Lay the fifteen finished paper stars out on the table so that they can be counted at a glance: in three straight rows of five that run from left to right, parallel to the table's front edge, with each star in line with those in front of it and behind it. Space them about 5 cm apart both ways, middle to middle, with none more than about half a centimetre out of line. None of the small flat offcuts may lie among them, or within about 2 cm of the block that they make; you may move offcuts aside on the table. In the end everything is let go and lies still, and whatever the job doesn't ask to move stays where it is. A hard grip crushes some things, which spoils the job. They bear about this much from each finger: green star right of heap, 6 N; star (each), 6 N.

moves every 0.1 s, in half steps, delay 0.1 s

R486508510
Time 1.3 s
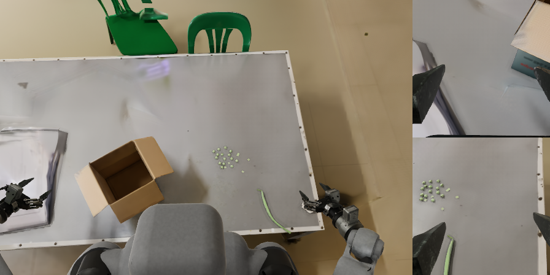C567 R606797329471559575593501536089e583758192 L348796332537559572587504452088e377753210

R474516519
R441532539499502502500
R421544552497504501500
R403546558494506501500e490526520
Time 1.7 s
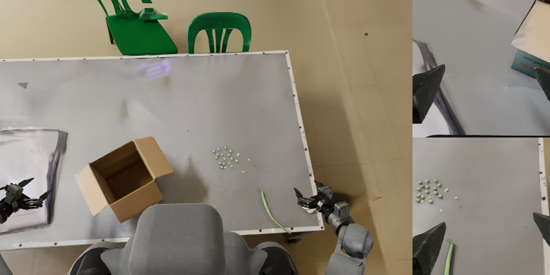C567 R598804335474561575594501533089e581761194 L348796332537559572587504452088e377753210

R402546555493510503500e491528522
R398546547491512504500
R400546544489514503500
R399540541487518502500
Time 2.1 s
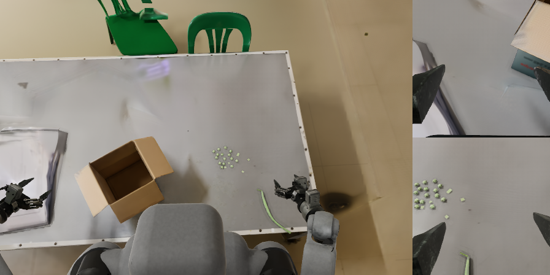C567 R584813344481565573597502523089e581766199 L348796332537559572587504452088e377753210

R398544531485520502500e640442552
R398564512475526499500e641456588
R386576502469530500500e604496624
R381574499466536498500e552546648
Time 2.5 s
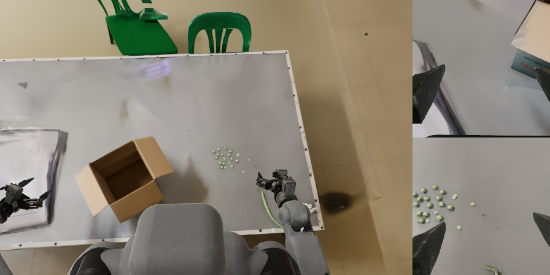C567 R570820351492570570600506506089e594764208 L348796332537559572587504452088e377753210

R377572497463540496500e486592656
R378564495462542497500e423620650
R379558498463544498500e372628637
R399538503474532500500e390594608
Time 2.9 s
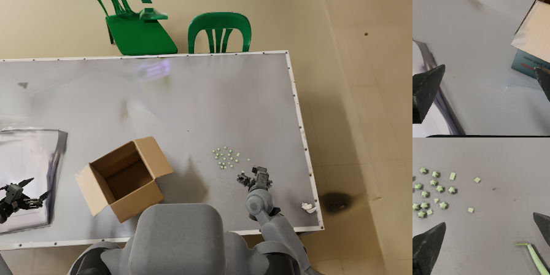C567 R554834349514585551596500473089e592776231 L348796332537559572587504452088e377753210

R421518510486518503500e433550578
R466506509494508501500
R490502505
hold
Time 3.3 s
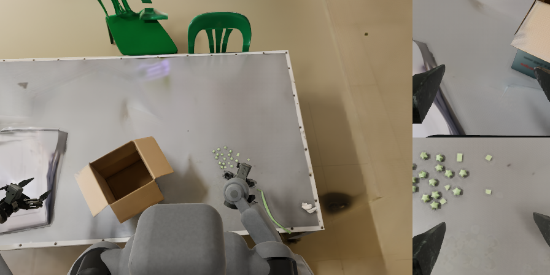C567 R545836350517588544594500465089e580786243 L348796332537559572587504452088e377753210

hold
R497502498
R497502498
hold
hold
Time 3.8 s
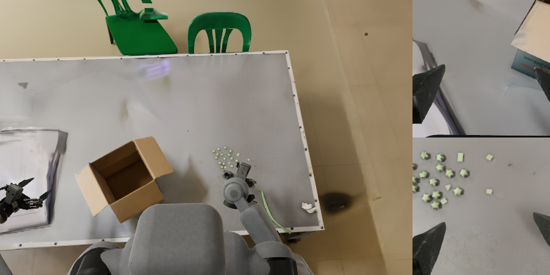C567 R544836350516588544594500465089e580786244 L348796332537559572587504452088e377753210

hold
R495508516496498502460
R491514530493496503460
R488522565486496503460e502502595
R481534592480494506468e501494635
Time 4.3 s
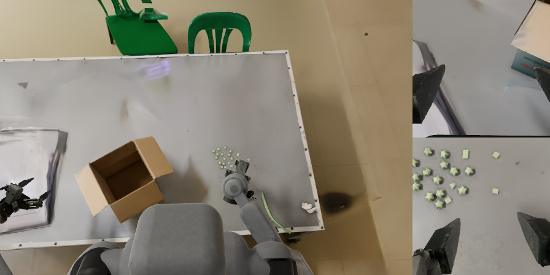C567 R541839353513591539595501468055e579787249 L348796332537559572587504452088e377753210

R487532612482494503479
R486534606479494503489
R478536604478492505500e514442659
R488532610480492502500e515422665
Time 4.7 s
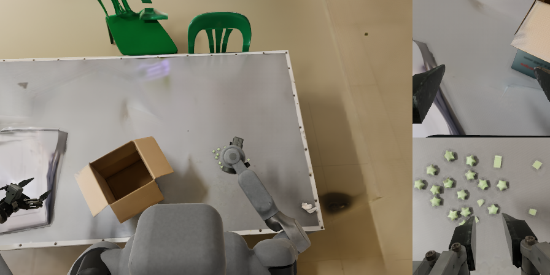C567 R535847372505597524596502473029e578782277 L348796332537559572587504452088e377753210

R495532603481494500500
R495530596483496501500
R500520568487496499500
R510508549493496496500e493430576
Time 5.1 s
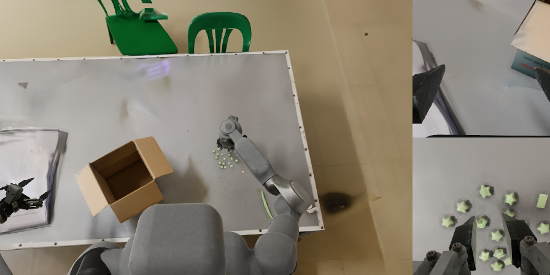C567 R530855391500600509597502477029e579766306 L348796332537559572587504452088e377753210

R509504524
R509502508
hold
hold
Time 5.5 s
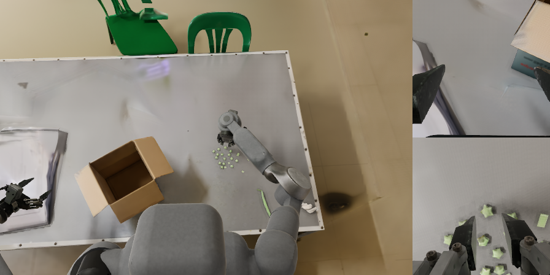C567 R531855393501600508598500478029e578760313 L348796332537559572587504452088e377753210

hold
R500506500
R500510500500502500500
R501514498
R498512499500502500500e508474517
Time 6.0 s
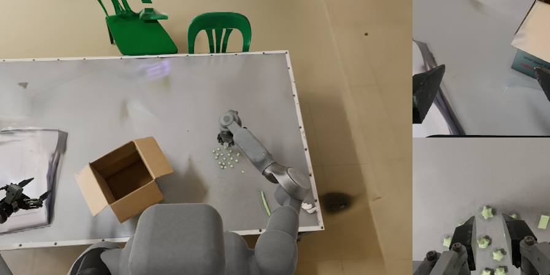C567 R531856394501600509597501477029e578759313 L348796332537559572587504452088e377753210

R498512499e512466522
R514508504
R512510503
R506508501
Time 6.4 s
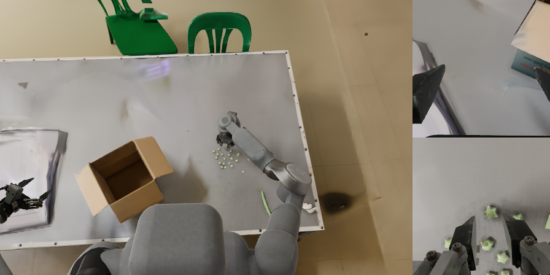C567 R531859393501600509597501477029e579755316 L348796332537559572587504452088e377753210

R503510499e503478514
R498512499e503474518
R512506503
R512504503
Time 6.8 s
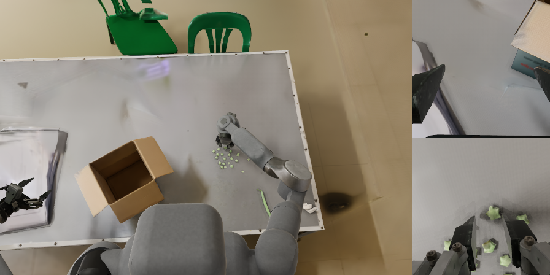C567 R530860393501600508597501477029e579753318 L348796332537559572587504452088e377753210

R506504501
R503504502e502482513
R502504501e500478514
R510502504
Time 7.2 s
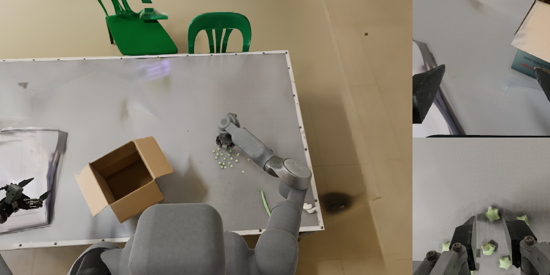C567 R530861393501600508597501477029e579751319 L348796332537559572587504452088e377753210

R508502503
R506502501
R503502502e500482512
R503502502e500478514
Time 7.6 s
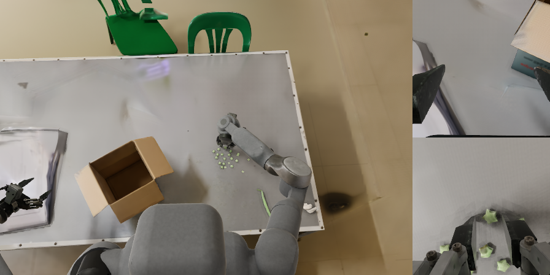C567 R530862393500600508597502476029e579750320 L348796332537559572587504452088e377753210

R510500504
R508502503
R503504499
R500504500
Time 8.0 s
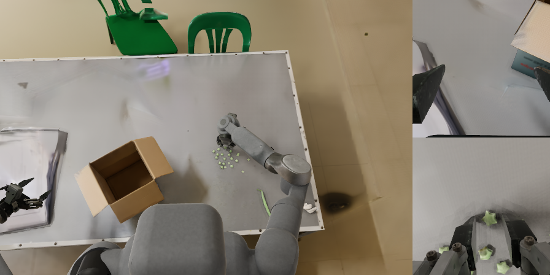C567 R531862394502600509597500477029e579748321 L348796332537559572587504452088e377753210

R498504499e497480512
R500500500
R500500500
hold
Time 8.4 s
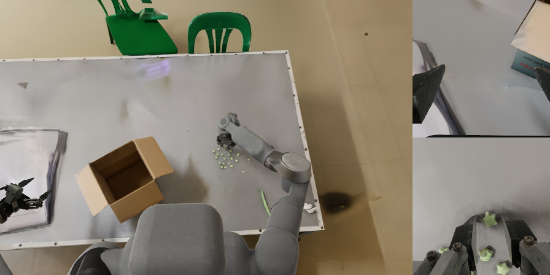C567 R531862394501600509597501476028e579746322 L348796332537559572587504452088e377753210

hold
R499500497499502502495
R499502497499502502495
R503502499500502500495
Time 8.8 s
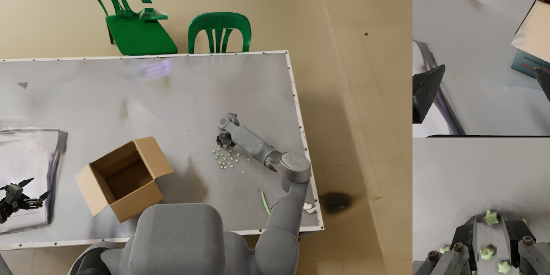C567 R530862394501600508597501476026e579746322 L348796332537559572587504452088e377753210

R503500499500502500495
R501500498500500500495
R501500498500500500495
R501500498500500500495
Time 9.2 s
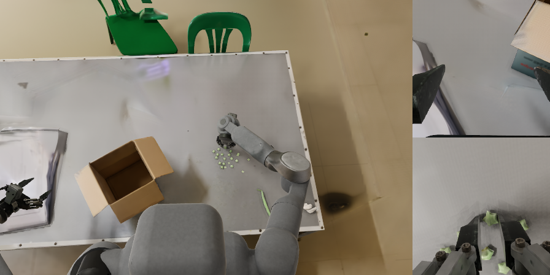C567 R531862394501600508597501476020e579746322 L348796332537559572587504452088e377753210

R500500500500500500495
R500500500500500500495
hold
hold
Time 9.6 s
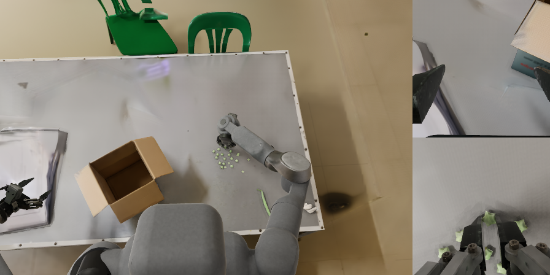C567 R531862393501600508597501476015e579745322 L348796332537559572587504452088e377753210

hold
R500486500
R500474500
R487470487
R473474471
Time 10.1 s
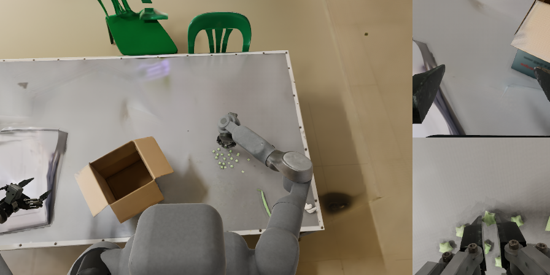C567 R531859392502600508597500475015e581745322 L348796332537559572587504452088e377753210

R444484435
R428490408499502502500
R415498391
R416500393
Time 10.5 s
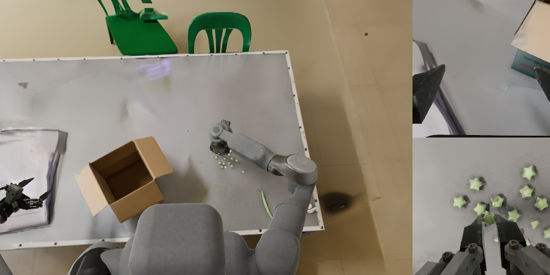C567 R521856380502600509596500473015e583745320 L348796332537559572587504452088e377753210

R419504395499500502500
R418508393
R419512395
R426512402499498502500
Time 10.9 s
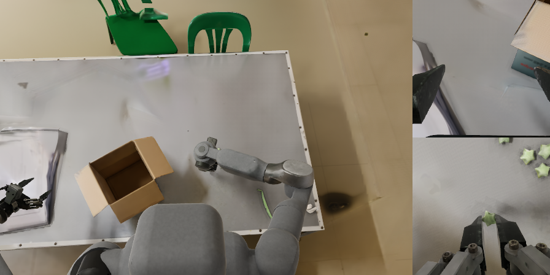C567 R503857358502600509596501472015e581751318 L348796332537559572587504452088e377753210

R449514431
R464514452
R485508479
R492504490
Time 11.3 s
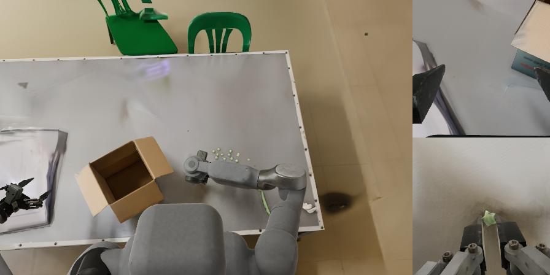C567 R496859348501600509596501472015e578754317 L348796332537559572587504452088e377753210

hold
hold
R498508499
R498514499
R499514497
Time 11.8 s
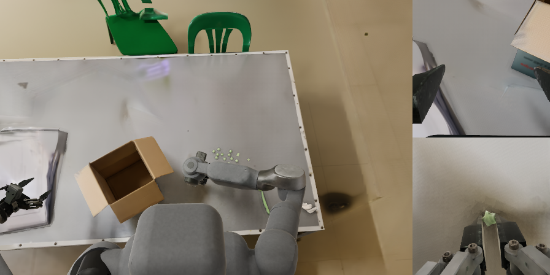C567 R496860348501600509596501472015e577755317 L348796332537559572587504452088e377753210

R501512498
R498508499e494490510
R498504499e495488511
R500498504
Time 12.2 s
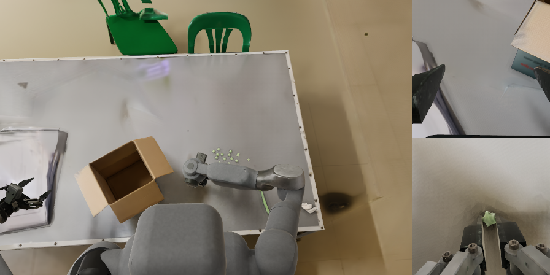C567 R496862347501600508596501472015e577755318 L348796332537559572587504452088e377753210

hold
hold
R499500502500502500514
R499498502500502500514
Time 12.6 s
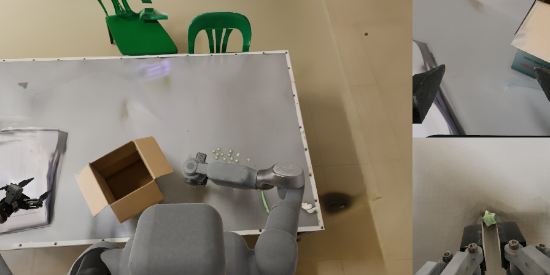C567 R496862347501600508596501472016e577754318 L348796332537559572587504452088e377753210

R499486502500500500510
R499474502
R508468517e509470515
R521468534e514464516
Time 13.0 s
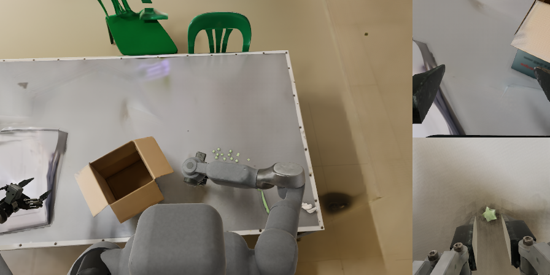C567 R496859347501600508596501472028e577753319 L348796332537559572587504452088e377753210

R544474570
R557482590501504498500
R567486605501508498500
R564490606502506501500
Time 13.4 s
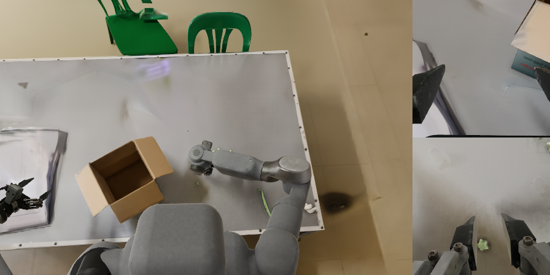C567 R505854363501600508596501471028e580746321 L348796332537559572587504452088e377753210

R565494604
R568498603501506498500e498502499
R562502597501506498500e491510499
R552508584500506500500
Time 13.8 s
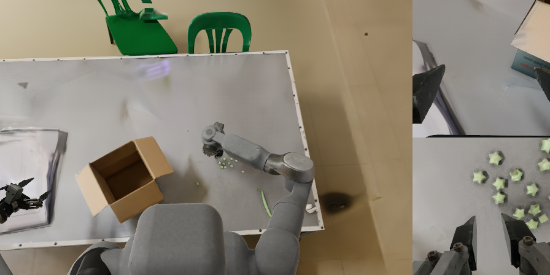C567 R517854383502600508595501470028e580744322 L348796332537559572587504452088e377753210

R537510558
R527508540
R509504520
R503502507
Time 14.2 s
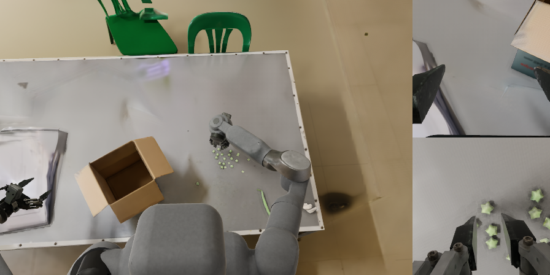C567 R523856391502600508595501468028e578744323 L348796332537559572587504452088e377753210

hold
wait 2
R499512502500504500500
R499526502500508500500
R499530497500506500495
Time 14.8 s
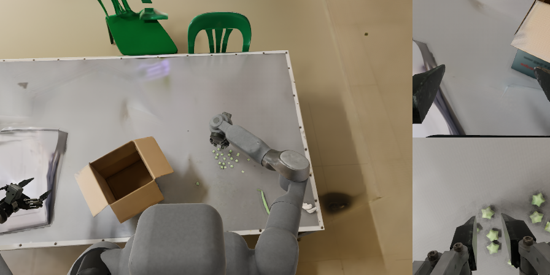C567 R523857392502600508594501467028e577745324 L348796332537559572587504452088e377753210

R501526498500502500495
R501518498500502500495
R502512497498500499495
R502508497498500499495
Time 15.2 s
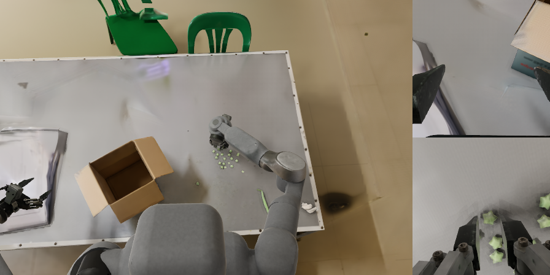C567 R523861392502600508594501465022e575747323 L348796332537559572587504452088e377753210

R501506498500500500495
R501506498500500500495
R502506497500500500495
R502504497
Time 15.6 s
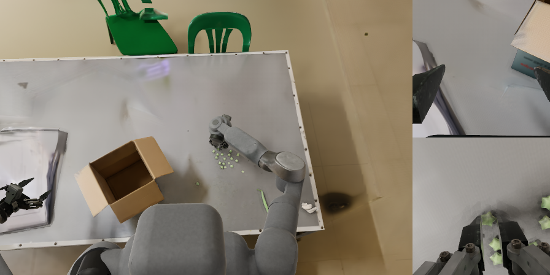C567 R522862392502600508594501465016e575747323 L348796332537559572587504452088e377753210

R502502497
R502502497
R502502497
R504502498
R504502498
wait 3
R501490498
R501476498
R489470484500492500500
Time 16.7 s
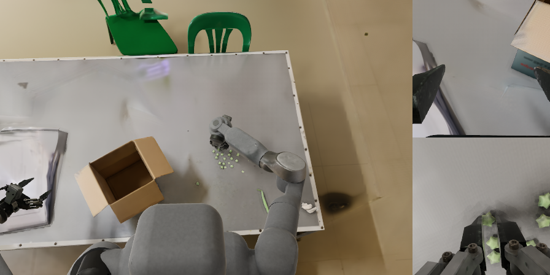C567 R523861390502600508594500465015e577747323 L348796332537559572587504452088e377753210

R477468469502486501500
R457478426502472501500
R443484394500458500500
R434492374499454502500
